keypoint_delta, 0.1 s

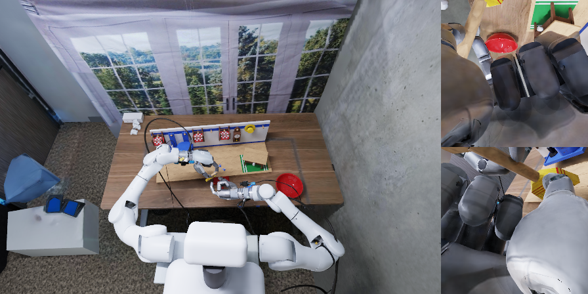R -22 1158 548, -57 5 82, 82 -3 57, 36, tips -58 -135 243, -54 -179 244, -21 -128 155, -1 -126 152, 16 -134 143. L -38 1125 564, 25 92 -29, 78 -2 63, 11, tips -67 163 213, -68 182 213, -33 154 119, -11 157 116, 4 170 108. Camera 1381, 0 83 55, 100 0 0

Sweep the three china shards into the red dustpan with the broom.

R490495508499504501507505504t500499500i500500500r500500500 L500500500491501493508500507t500500500i500500500m500500500
